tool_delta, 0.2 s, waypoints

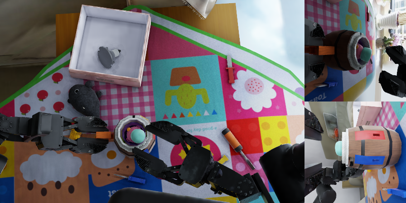R -21 942 135, -85 26 46, -47 2 -88, 45. L -124 1049 159, 88 47 0, 1 -1 -100, 16. Camera 1115, 0 97 23, 100 0 0

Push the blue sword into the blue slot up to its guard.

R507524475491514497496 L501500500500499500484
